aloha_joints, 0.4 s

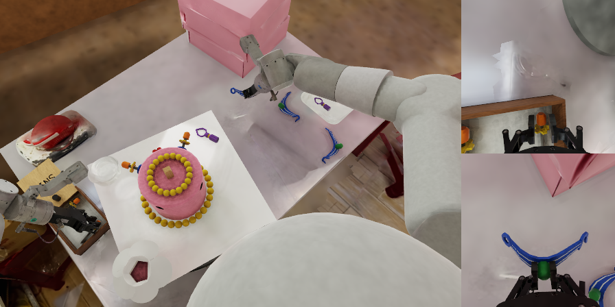R joints 76 40 -101 -63 119 36 -31, 601 -301 64, 43 -3 -90, -5 -100 1, 16. L joints -81 36 126 -44 -59 10 -70, 449 288 36, -19 -42 -89, -89 -31 33, 19. Camera 108 37 897, 37 -19 -91, -47 -89 0
[-1.410, 0.637, 2.207, -0.769, -1.027, 0.176, -1.219, 0.27, 1.331, 0.701, -1.756, -1.105, 2.083, 0.628, -0.542, 0.22]

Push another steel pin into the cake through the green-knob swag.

[-1.386, 0.625, 2.203, -0.764, -1.032, 0.171, -1.198, 0.26, 1.331, 0.701, -1.756, -1.105, 2.083, 0.628, -0.542, 0.04]
